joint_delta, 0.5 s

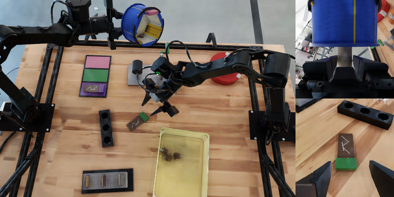R joints -19 119 66 -1 -41 -47, 43 9 51, -49 63 -61, 76 64 5, 49. L joints 51 97 54 29 29 -113, 319 86 226, 34 -91 -22, -54 0 -84, 30. Camera -232 -10 863, 37 3 -93, 4 -100 -1

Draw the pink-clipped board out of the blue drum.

R518408553342696362501 L500500500500500500470
